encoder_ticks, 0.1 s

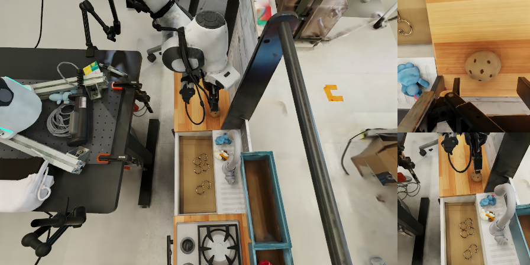R joints 29 54 -14 -103 12 161 6, 624 149 190, 11 -8 -99, -7 99 -9, 72. Camera 592 -215 849, -3 33 -94, 100 8 0
2378,2660,1891,877,2180,3877,2117,72

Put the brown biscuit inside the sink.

2374,2671,1896,883,2183,3882,2113,72
